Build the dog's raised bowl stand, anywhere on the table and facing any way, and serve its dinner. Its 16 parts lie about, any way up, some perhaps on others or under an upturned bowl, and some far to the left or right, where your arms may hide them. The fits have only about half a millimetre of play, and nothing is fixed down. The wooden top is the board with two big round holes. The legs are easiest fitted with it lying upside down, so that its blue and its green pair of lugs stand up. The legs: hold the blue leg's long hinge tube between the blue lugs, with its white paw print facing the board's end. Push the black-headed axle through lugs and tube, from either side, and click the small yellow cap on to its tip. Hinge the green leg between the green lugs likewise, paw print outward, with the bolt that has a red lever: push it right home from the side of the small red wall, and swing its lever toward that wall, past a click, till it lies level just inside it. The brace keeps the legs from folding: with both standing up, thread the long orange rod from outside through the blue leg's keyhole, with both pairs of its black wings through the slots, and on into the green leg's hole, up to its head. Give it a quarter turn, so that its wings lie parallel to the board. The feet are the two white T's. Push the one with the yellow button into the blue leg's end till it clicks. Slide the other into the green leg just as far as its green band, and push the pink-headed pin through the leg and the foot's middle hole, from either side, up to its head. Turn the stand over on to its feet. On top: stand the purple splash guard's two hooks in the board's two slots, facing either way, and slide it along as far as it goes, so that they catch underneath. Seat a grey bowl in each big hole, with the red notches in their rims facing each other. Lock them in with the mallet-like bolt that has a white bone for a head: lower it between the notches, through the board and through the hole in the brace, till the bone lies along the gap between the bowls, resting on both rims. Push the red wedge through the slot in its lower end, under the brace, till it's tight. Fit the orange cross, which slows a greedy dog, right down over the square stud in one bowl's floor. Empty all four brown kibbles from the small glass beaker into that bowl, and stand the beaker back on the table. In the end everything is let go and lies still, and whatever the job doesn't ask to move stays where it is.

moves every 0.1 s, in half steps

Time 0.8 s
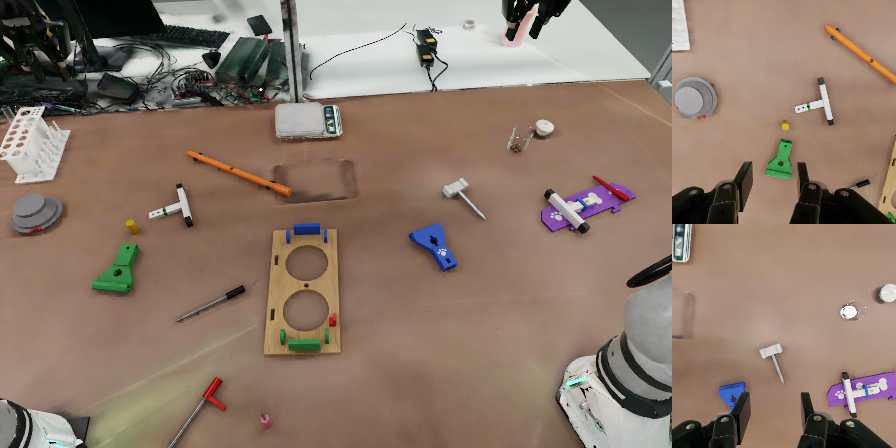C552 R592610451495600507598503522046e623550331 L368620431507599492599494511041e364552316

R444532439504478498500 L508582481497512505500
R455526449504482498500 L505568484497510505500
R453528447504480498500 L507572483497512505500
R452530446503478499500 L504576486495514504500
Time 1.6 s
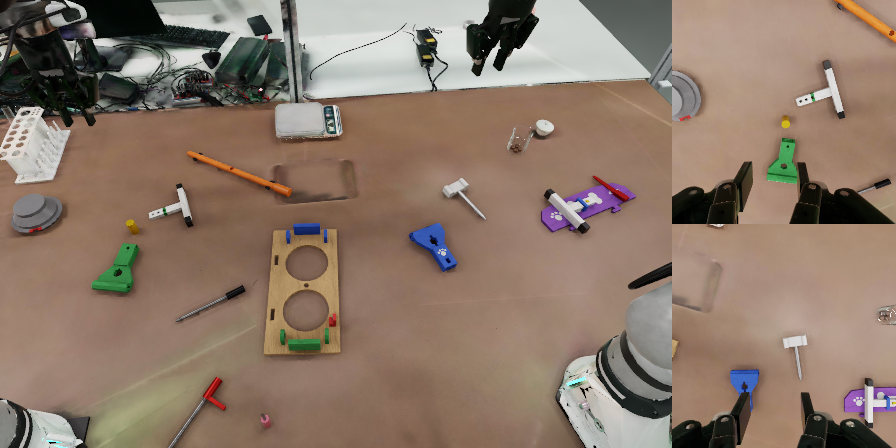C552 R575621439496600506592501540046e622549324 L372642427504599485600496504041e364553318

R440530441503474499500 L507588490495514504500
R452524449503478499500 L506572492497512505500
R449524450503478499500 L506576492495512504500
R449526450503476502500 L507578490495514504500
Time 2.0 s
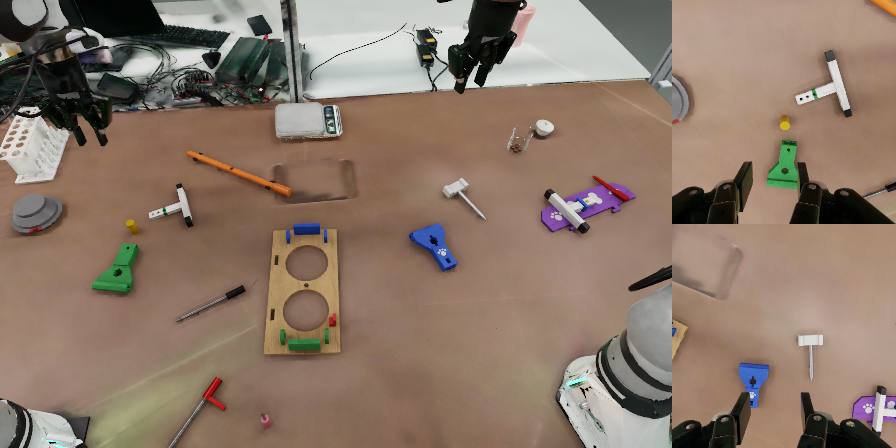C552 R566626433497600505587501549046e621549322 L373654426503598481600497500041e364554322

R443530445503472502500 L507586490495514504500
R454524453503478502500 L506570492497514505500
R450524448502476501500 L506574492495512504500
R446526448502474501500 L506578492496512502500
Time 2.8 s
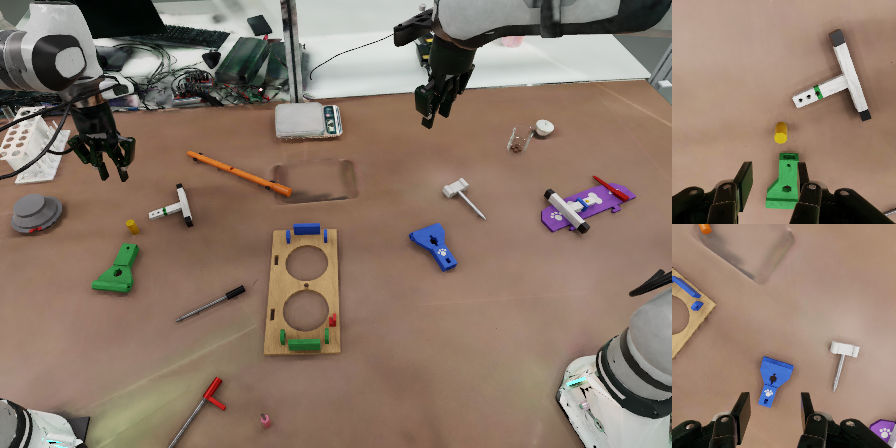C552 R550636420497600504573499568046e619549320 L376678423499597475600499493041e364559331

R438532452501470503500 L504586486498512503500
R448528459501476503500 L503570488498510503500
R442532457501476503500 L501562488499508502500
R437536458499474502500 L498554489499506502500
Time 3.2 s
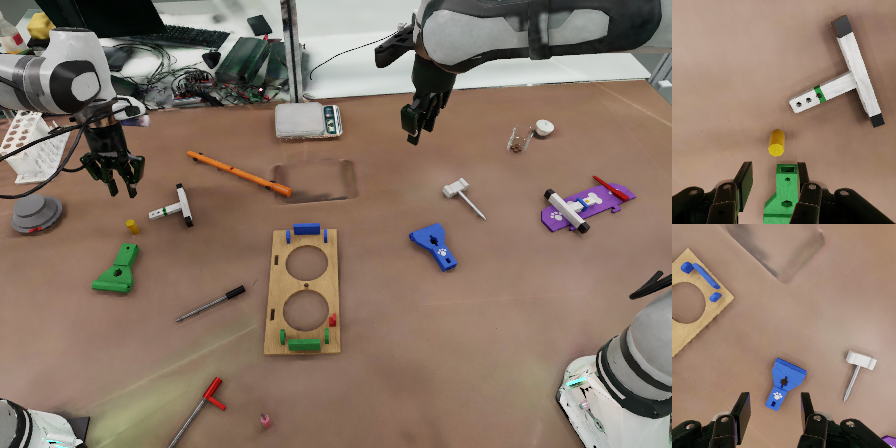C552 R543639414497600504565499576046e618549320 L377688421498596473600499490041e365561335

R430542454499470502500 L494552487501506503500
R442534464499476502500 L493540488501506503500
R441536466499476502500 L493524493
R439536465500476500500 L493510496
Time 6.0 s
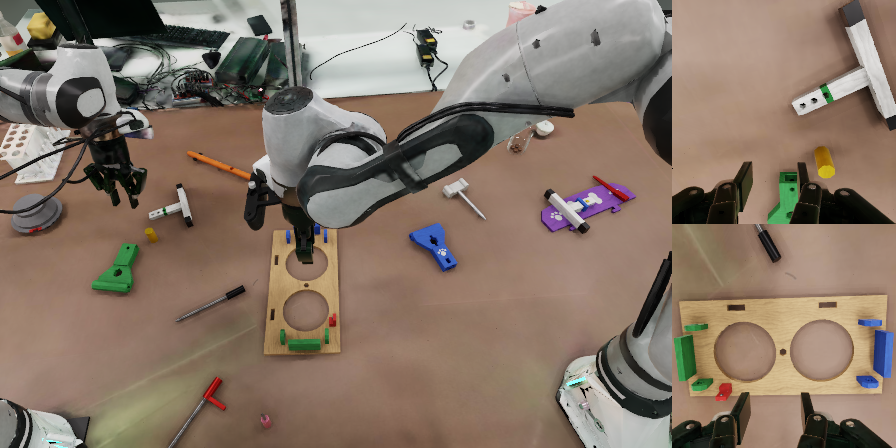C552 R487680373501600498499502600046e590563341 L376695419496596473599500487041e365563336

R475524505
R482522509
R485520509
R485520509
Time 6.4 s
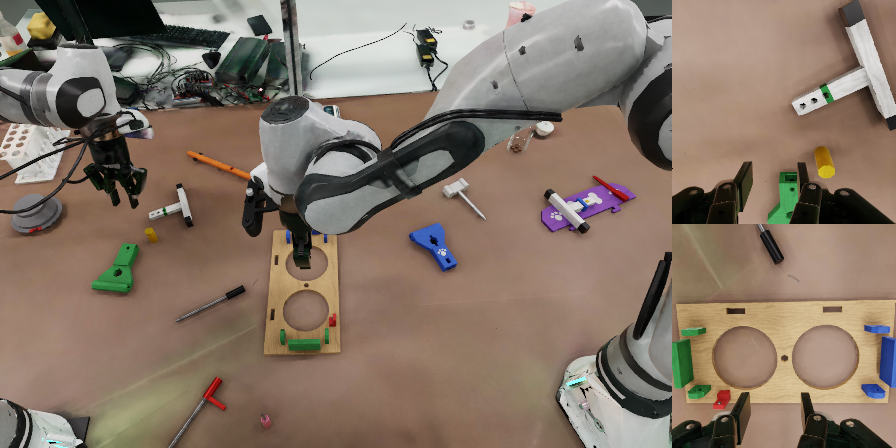C552 R486683373501600498499502600046e588565343 L376695419496596473599500487041e365563336

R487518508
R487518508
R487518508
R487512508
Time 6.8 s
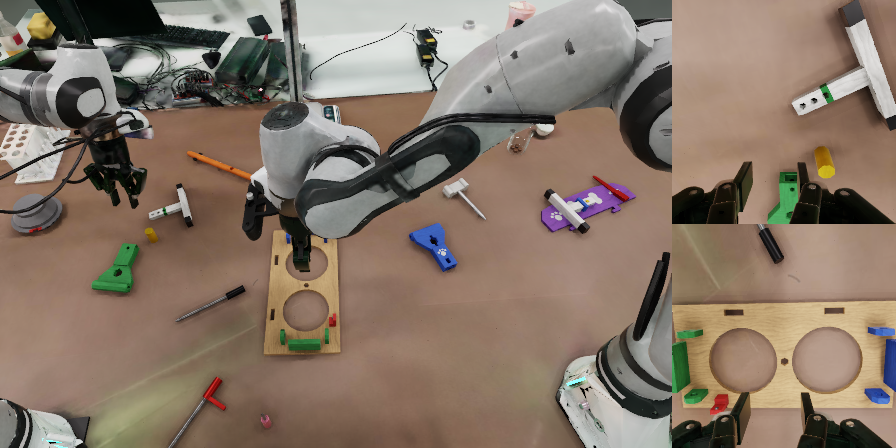C552 R485686373501600498499502600046e587566344 L376695419496596473599500487041e365563336

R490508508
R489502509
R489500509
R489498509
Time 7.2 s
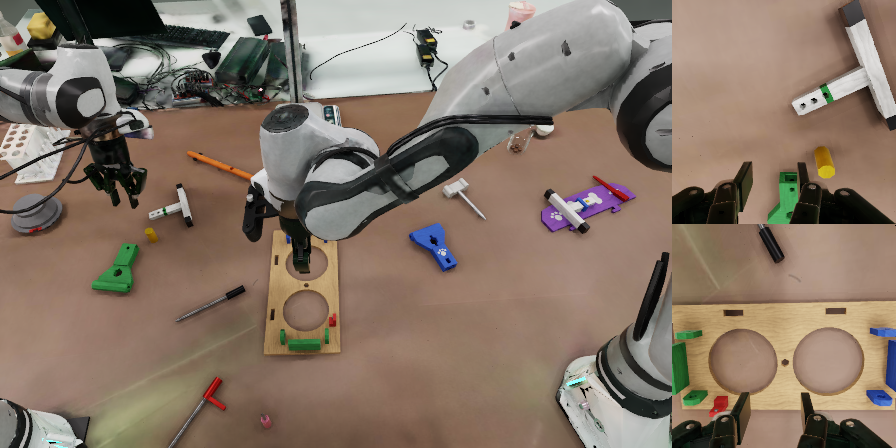C552 R485687373501600498499502600046e587566344 L376695419496596473599500487041e365563336

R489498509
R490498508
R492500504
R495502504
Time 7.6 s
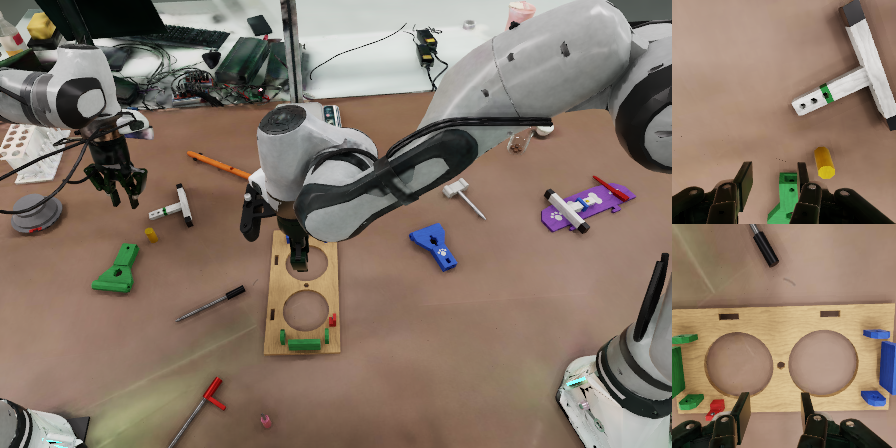C552 R484686374500600500500500600046e587566344 L376695419496596473599500487041e365563337

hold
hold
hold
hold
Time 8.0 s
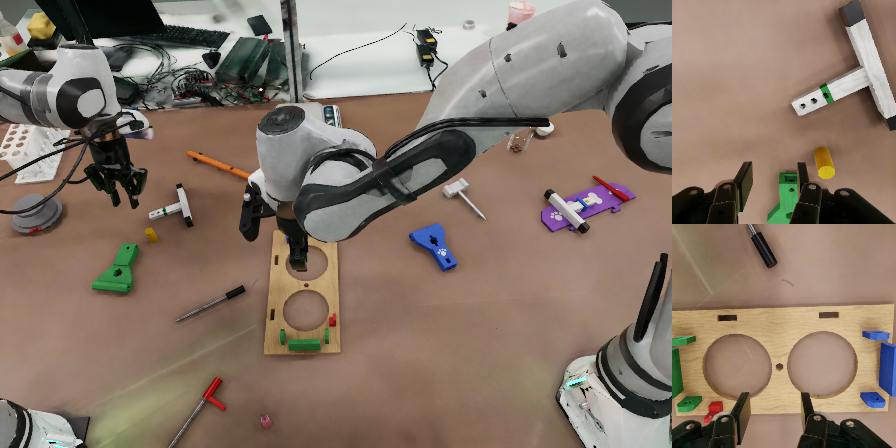C552 R484687374500600500500500600046e586567344 L376695419496596473599500487041e365563337

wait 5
L516498494
L529498485501498498500
L544498477
L551498469
L550500464
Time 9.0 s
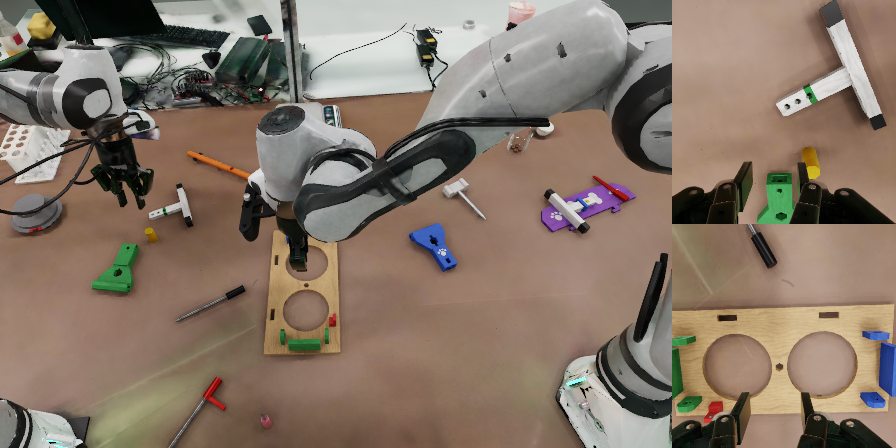C552 R484687374500600500500500600046e586567344 L381695418498596473599499487041e366563337

L541498463501494503500
L529496467501494503500
L521492468501494503500
L518490469502494501500
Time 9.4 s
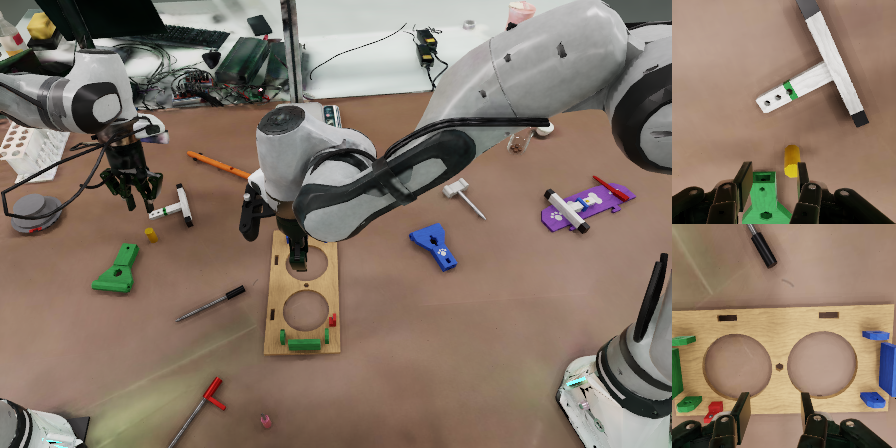C552 R484687374500600500500500600046e586567344 L386696416498596473599499487041e367563336

L518490469503494502500
L519488467503494502500
L520488466502494504500
L519486467502494504500
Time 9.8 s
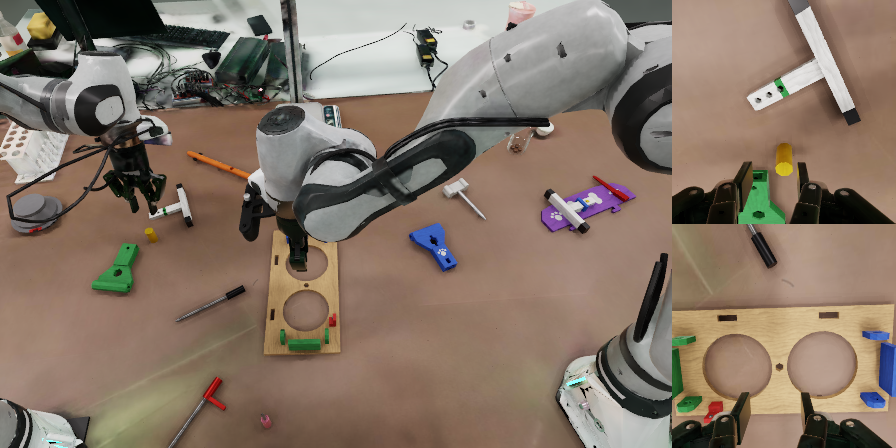C552 R484687374500600500500500600046e586567344 L388696415498596473599499488041e368562336

L513486473
L507488476
L504488476
L501490477
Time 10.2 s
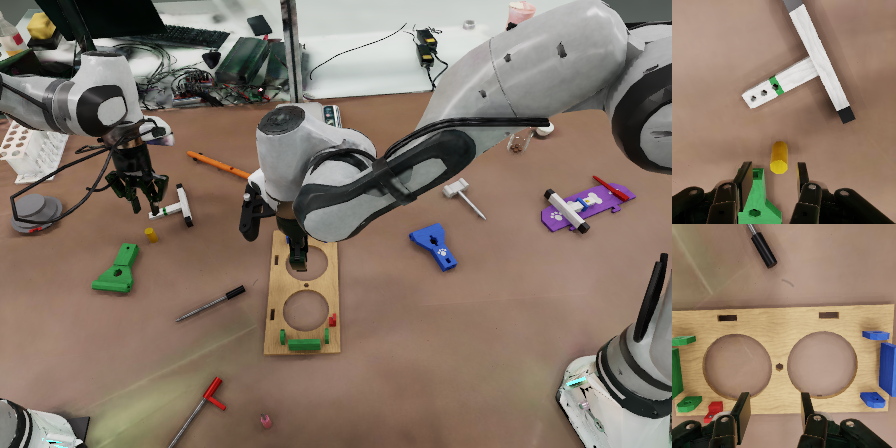C552 R484687374500600500500500600046e586567344 L389696414497596473599499488041e368562335

L501490477
L502488479
L501490484
L500494493
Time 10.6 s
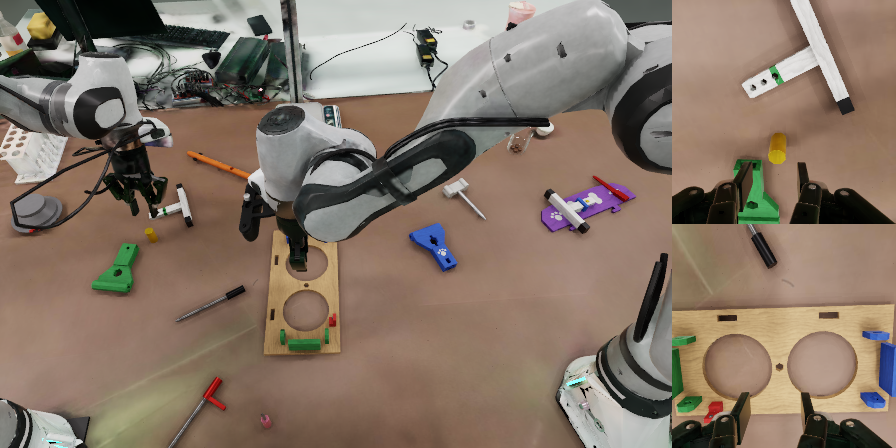C552 R484687374500600500500500600046e586567344 L390695411497596474599500490041e368560333

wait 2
L499504504
L501504506
L501504506
L501504506
L501504506
L501504506
L501504506
L501504506
L501504506
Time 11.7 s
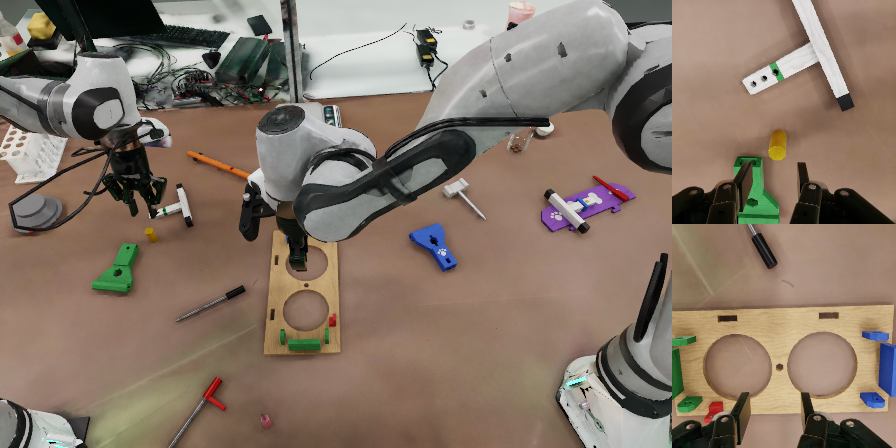C552 R484687374500600500500500600046e586567344 L389694411497596474599501490041e368560332

L501502506
L501502506
L499500504
hold
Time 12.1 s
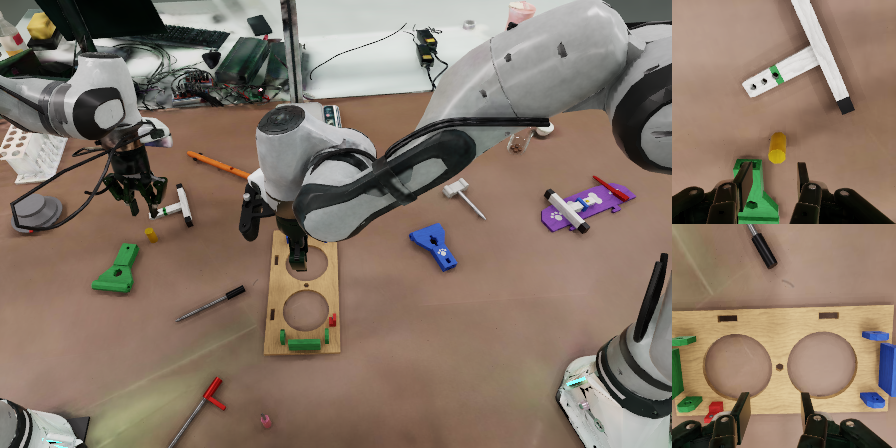C552 R484687374500600500500500600046e586567344 L389695412497597474600500490041e368560333

hold
hold
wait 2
R503528499 L499522490
R502556501 L498548484
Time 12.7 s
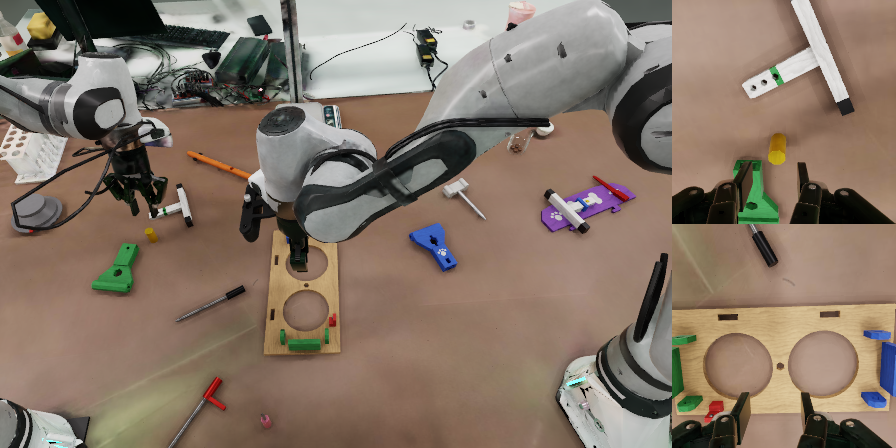C552 R484688373501600500500500600046e586567344 L390695412497596474600500490041e368561333

R501582503 L497570479498502499500
R496598507501500503500 L495586475
R490584508 L493568478
R486580507 L491552482
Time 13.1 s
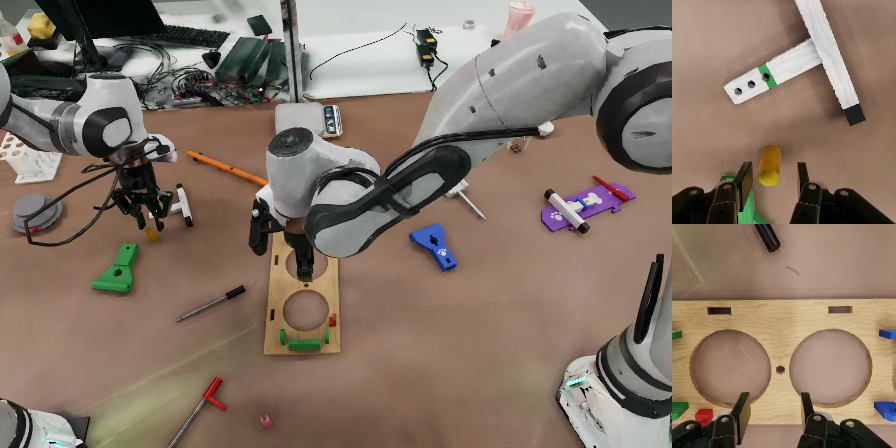C552 R486698373500600500498500600046e584570347 L391706409499596472600498491041e368564338

R484572506 L488534485
R484566506 L487524487
R484556506 L486518488504502505500
R485550504 L486516488504502505500
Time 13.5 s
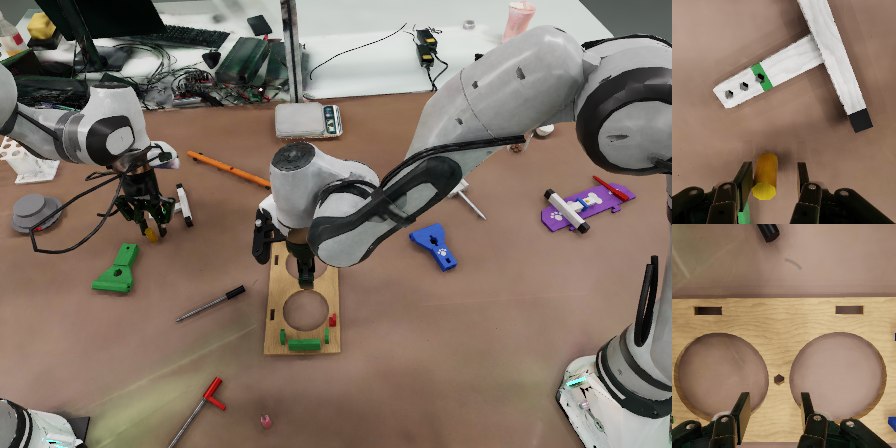C552 R486705374500600499498501600046e582573349 L391710408500596472600498491041e368565340

R484546506 L486516488504502505500
R484542506 L485514490504502505500
R484540506 L483514489504502505500
R484534506 L483512489504502505500
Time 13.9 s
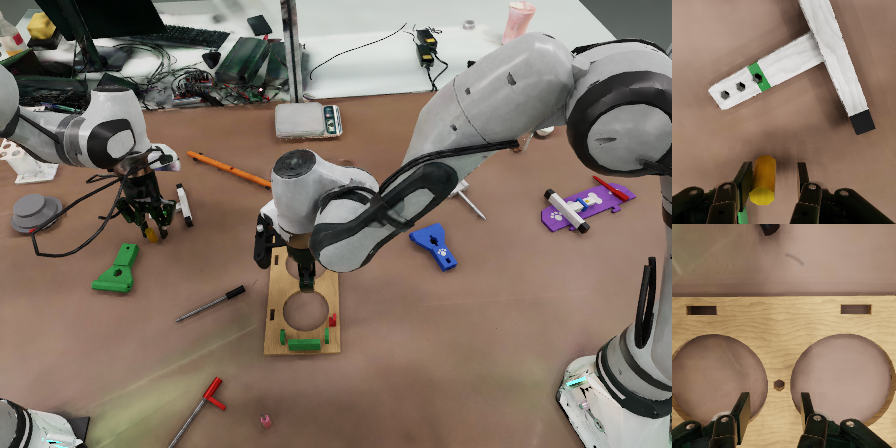C552 R486708373500600499498501600046e581574350 L391711408500596472600497491041e368566340

R483534508 L483510489504502505500
R483534508 L482510491504504505500
R483532508 L482508491503504507500
R483532508 L484508492503504507500
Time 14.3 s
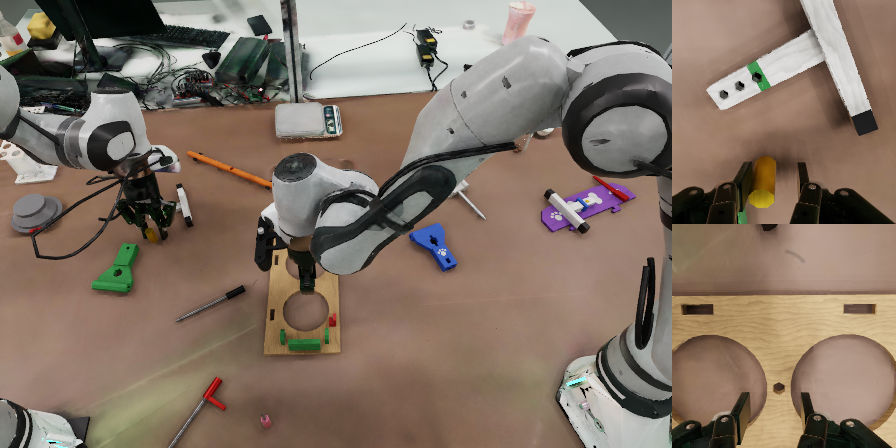C552 R486710373500600499498501600046e580575350 L391712408500596472600497491041e368566340

R483530508 L484506492503502507500
R483526508 L484506492502502504500
R483524508 L484504492504502505500
R483522508 L484504492504502505500
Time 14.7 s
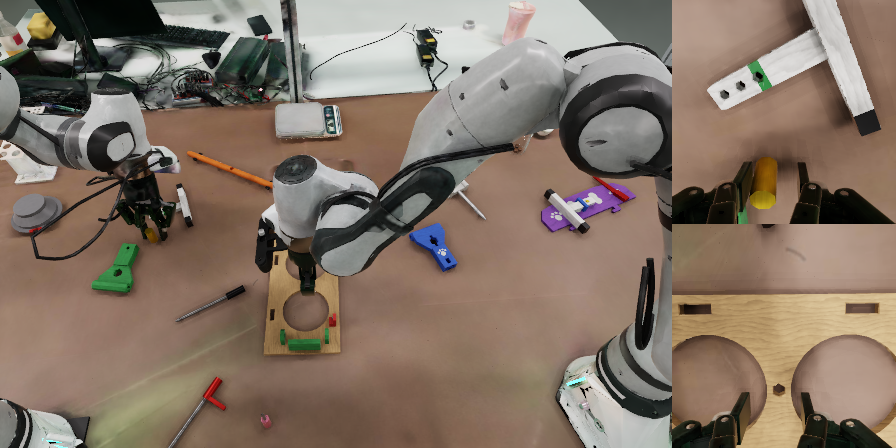C552 R486711373500600499498501600046e579576351 L390712408500596472600498490041e368566341

R481520507 L486504493
R481520507 L490500493
R484514506 L496496495
R489508505 L499494497
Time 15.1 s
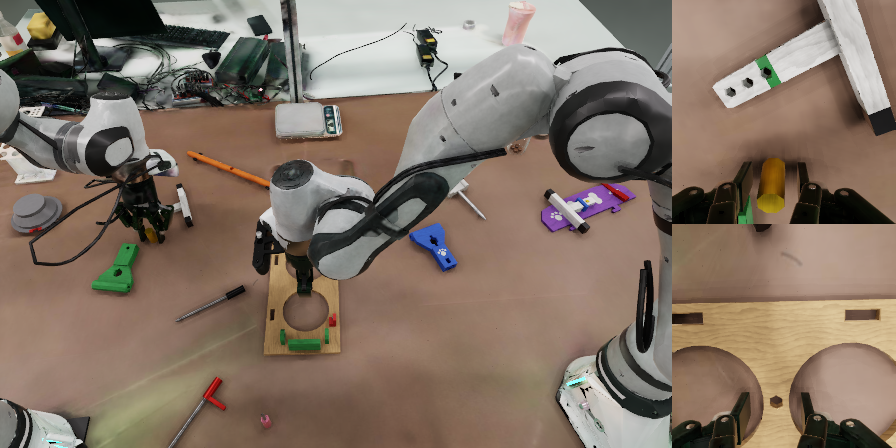C552 R485714374500600500499500600046e578578351 L389714407498596473599499490041e368566341

R495502504 L501492498
R501498503 L501492498
R502494501 L501492498
R503494499 L498494499
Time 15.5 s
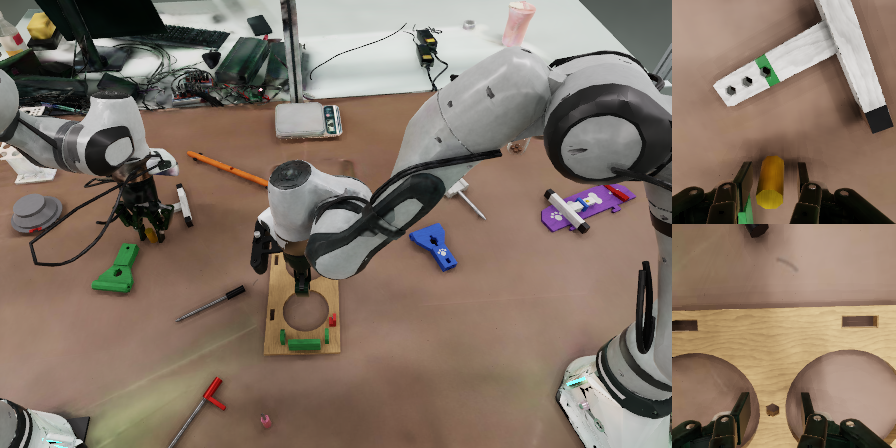C552 R484714375499600500499500600046e577579351 L389713407498597474599500490041e368565340

R506494499
R506496499
R507496497
R507496497
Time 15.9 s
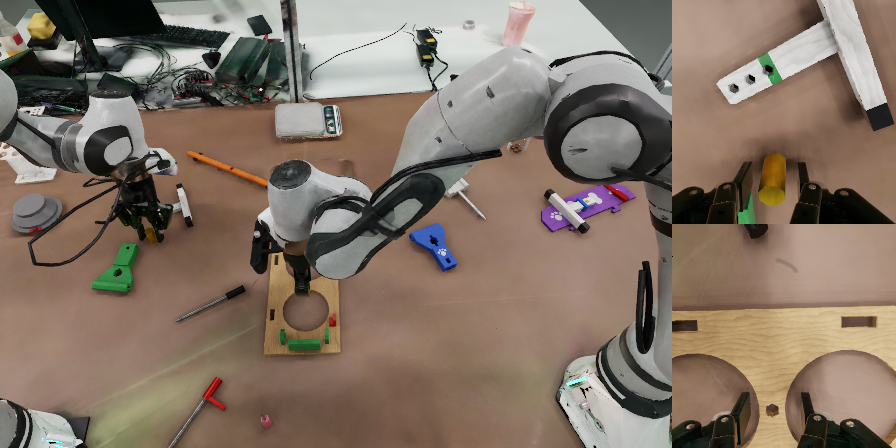C552 R484714375499600500499500600046e577579351 L389712407497597474599500490041e368565339

R507496497
R507496497
R507496497
R507496497
R507496497
R507496497
R507496497
R507498497
R504498498
hold
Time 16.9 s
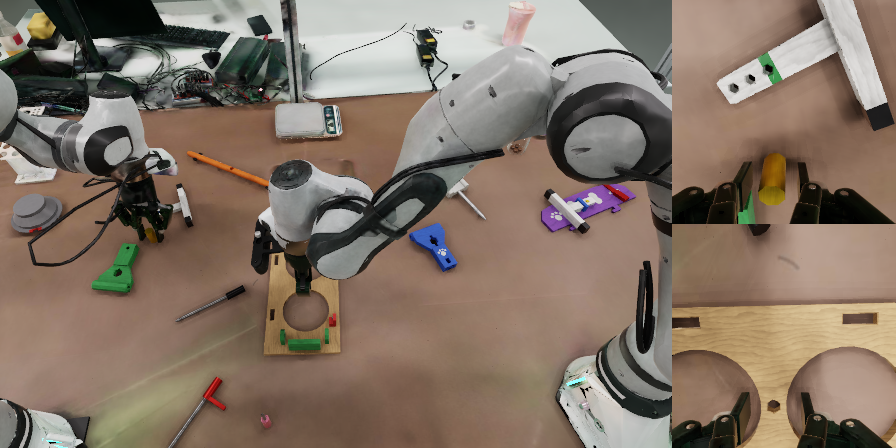C552 R484714374500600501499499600046e577578351 L389712407497597474599500490041e368565339

hold
hold
hold
R500500500500500500460 L502502501498500499460
R500500500500500500460 L502502501498500499460
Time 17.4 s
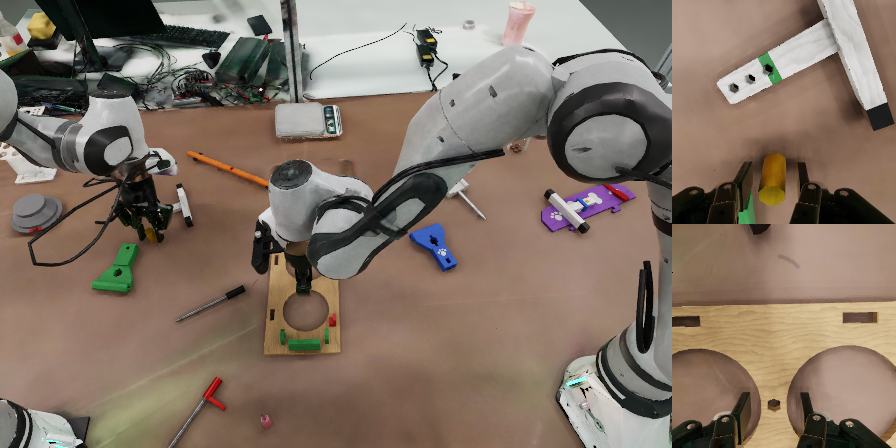C552 R484714374500600501499499600037e577578351 L389712407497597474599500490033e368565339

R500500500500500500460 L502502501498500499460
R500500500500500500471 L502502501498500499476
R499500502500500500477 L502502501498500499481
R499500502502500501477 L502502501498500499481
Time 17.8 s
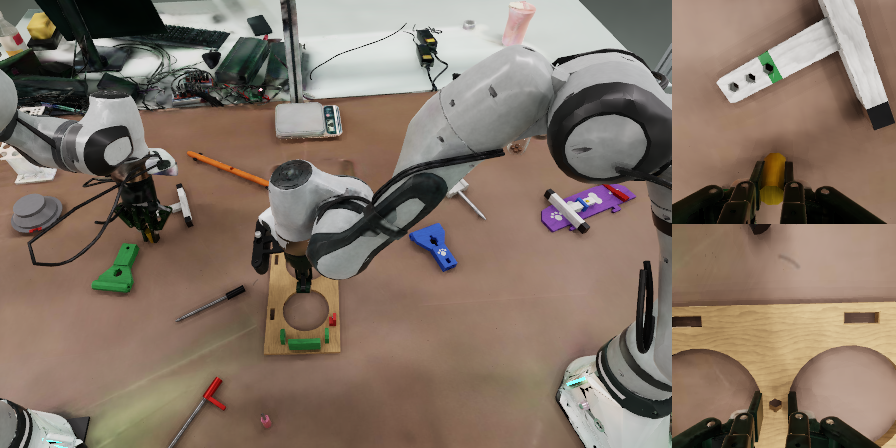C552 R484714374500600501499499600023e577578351 L389712406497596474599500490020e368565339

R499500502502500501477 L503502502498500499481
L503502502
L502502504
L503502502
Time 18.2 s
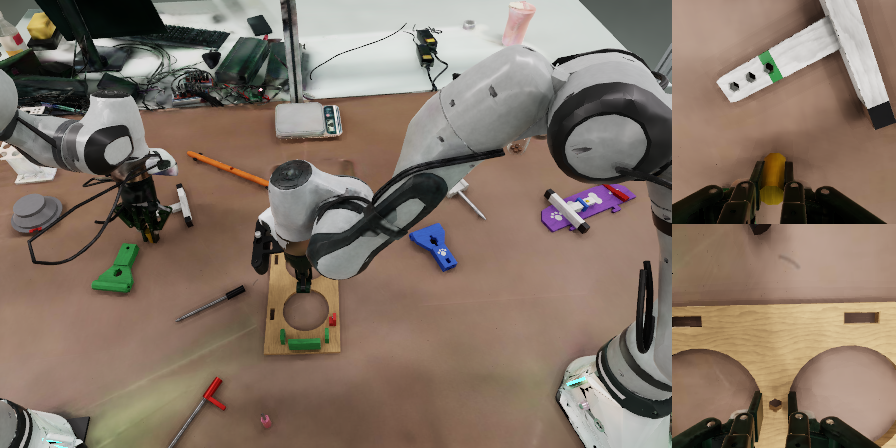C552 R484714374500600501499499600023e577578351 L389712406497596473599500490020e368565340

L503502502
L503502502
L503502502
L503502502
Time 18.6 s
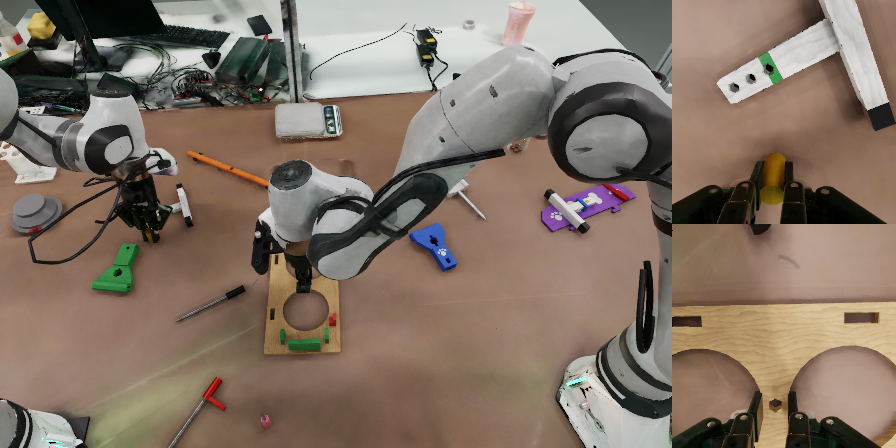C552 R484714374500600501499499600023e578578351 L389712407497596473599500490020e368565340

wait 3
R499474502 L503476499
R499446502 L501450498
R500440500500512500490 L515426503500494500490
R502440497498524499490 L526404505501488503490
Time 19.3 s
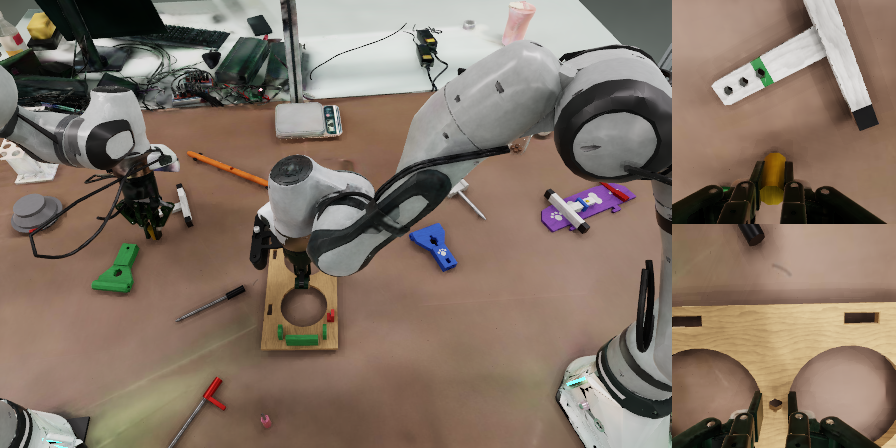C552 R484710376498600503502497600023e579576350 L391709408499596472600498491020e368565339

R506452492497528498490 L528400504502486504490
R504466486494532498490 L546418506502478504490
R504474483491534499490 L563440506501472506490
R503478481491534499490 L574460508501468506490
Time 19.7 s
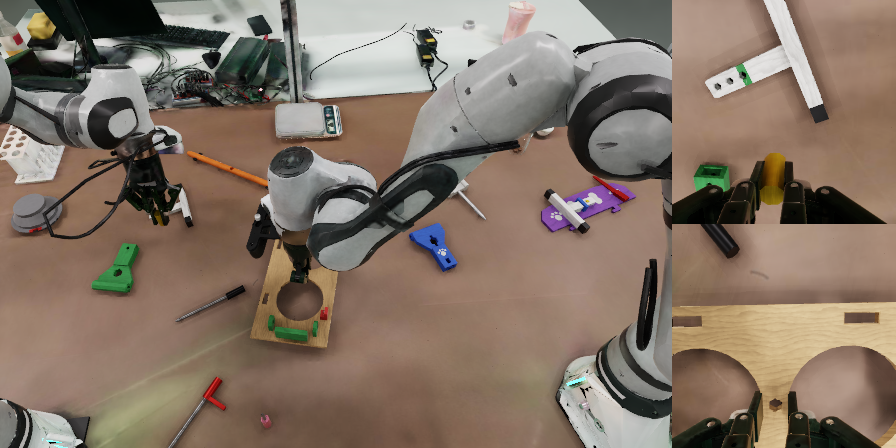C552 R484705376498600504517496598023e580573348 L399700410503596473600497500020e370562336

R504480483491536499490 L582478511500466507490
R503478485492538497490 L588490515500464507490
R503478485492538497490 L586498519498464506490
R503476485492538497490 L587506521498464506490
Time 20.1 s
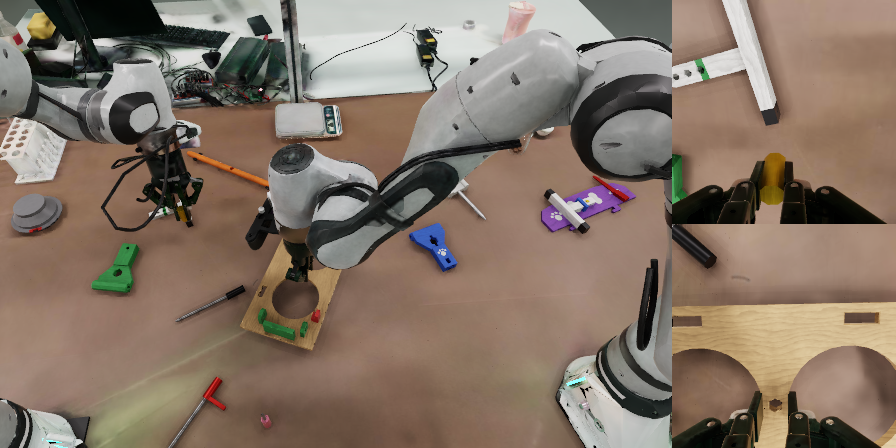C552 R484704376498600504534497594023e581573348 L413698412506596474599498515020e373564338

R501476484494538498490 L586510523499464504490
R502476487494536498490 L582512525499466504490
R503476485494538498490 L579524526499466504490
R503476485492538497490 L578536527499468504490
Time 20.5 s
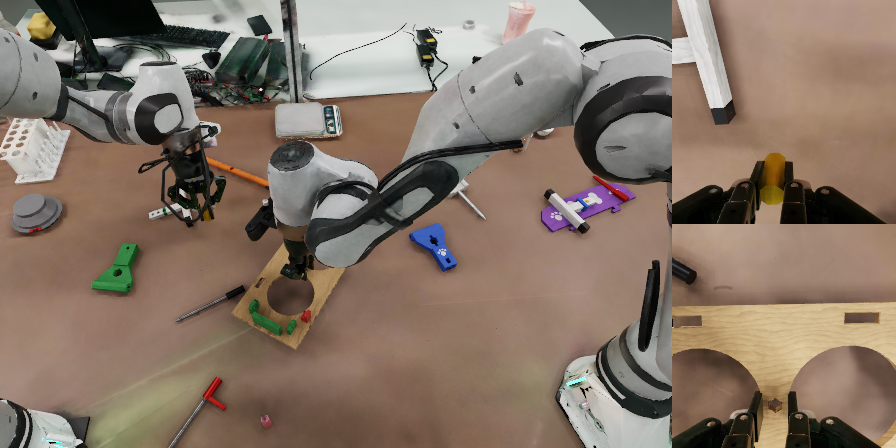C552 R484703376498600504551497586023e581572346 L425702414510596473595499530020e377569342

R503478485492536497490 L571542527502470504490
R503476485492542497490 L548548522502478504490
R503476485494546498490 L525550517502486504490
R505476484494552498490 L506538513502490504490
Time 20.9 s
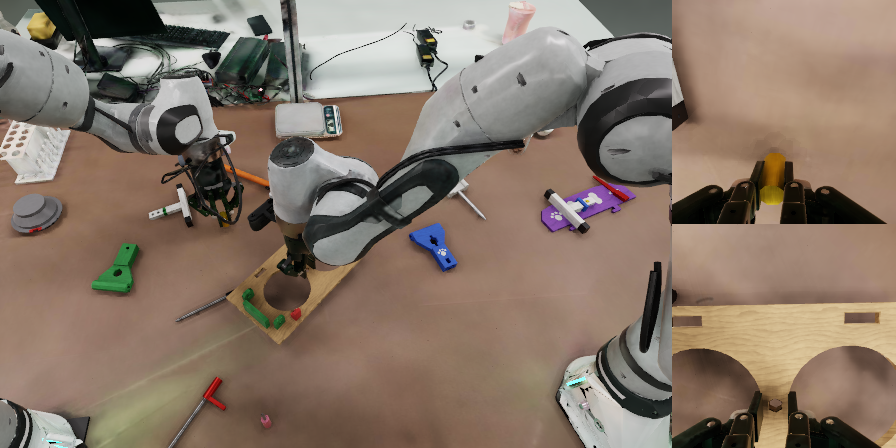C552 R485702377499600504568498573023e581571345 L433710416512596473593499537020e380574347

R505476484493552500490 L497526512504492505490
R508476484493554500490 L495512511504492505490
R510478485493554500490 L495502511506494506490
R510480485493554500490 L495502511506494506490
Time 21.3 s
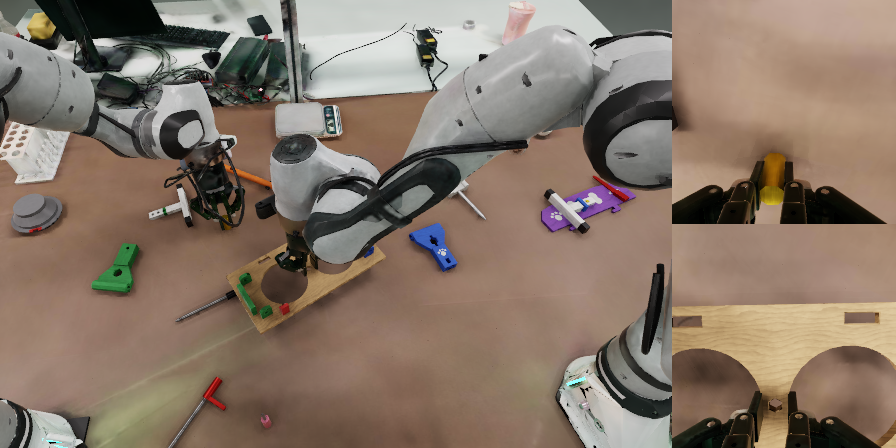C552 R487700377500600504585498552023e581570343 L433712416512595473592499538020e381576349

R508482484493554500490 L495502511506494506490
R508486484493554500490 L495502511506494506490
R507488483493554500490 L495502511506494506490
R507490483492554502490 L495502511506494506490
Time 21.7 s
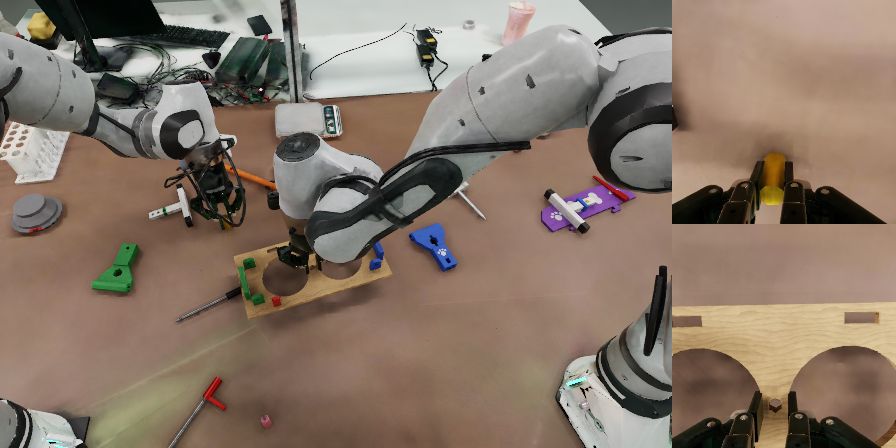C552 R489700377501600504596498527023e581569341 L433712416512596473592499539020e381576349

R505490484492554502490 L494502508504496505490
R503492485493554503490 L494502506
R502492487495554504490 L493502503
R500492486495554504490 L492502502
